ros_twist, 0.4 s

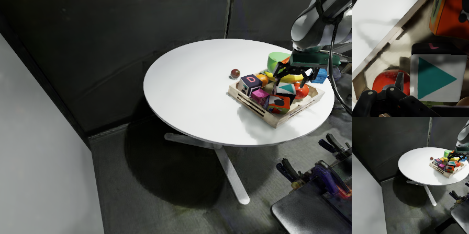R 509 -114 97, -1 0 -100, 65 76 0, 88. Camera 148 550 571, 65 -25 -71, -43 -90 -8

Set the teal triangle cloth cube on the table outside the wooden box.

twist: {linear: {x: 0.001, y: 0.002, z: -0.042}, angular: {x: 0.00, y: -0.02, z: 0.01}}
gripper: {position: 0.088}
